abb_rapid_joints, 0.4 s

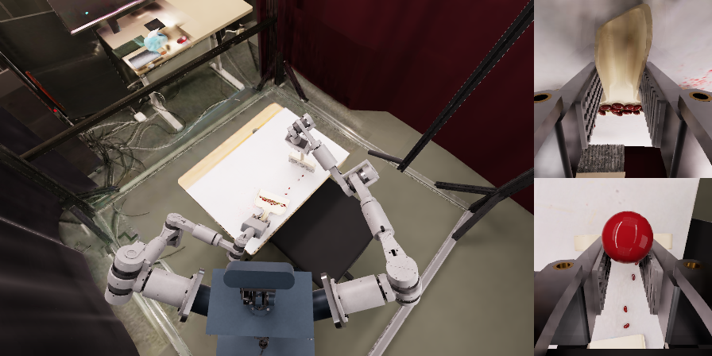R joints -18 90 70 -55 17 103 65, 646 -154 235, 35 -20 -91, -50 -87 0, 21. L joints 38 96 -3 -98 -6 86 86, 379 23 26, 60 -24 -77, 37 93 0, 25. Camera -102 -26 1373, 46 3 -89, 3 -100 -1
T_ROB_R: MoveAbsJ [-18.3,90.1,69.6,-55.2,16.8,102.9,64.8], vmax, fine, tool0;
T_ROB_R: g_MoveTo 20.6;
T_ROB_L: MoveAbsJ [37.8,96.1,-3.4,-97.6,-5.8,85.5,85.6], vmax, fine, tool0;
T_ROB_L: g_MoveTo 25.2;

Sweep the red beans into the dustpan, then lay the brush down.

T_ROB_R: MoveAbsJ [-19.2,89.9,69.4,-56.6,16.9,102.8,65.0], vmax, fine, tool0;
T_ROB_R: g_MoveTo 0.0;
T_ROB_L: MoveAbsJ [37.1,95.2,-3.1,-97.9,-6.5,82.8,87.4], vmax, fine, tool0;
T_ROB_L: g_MoveTo 0.0;
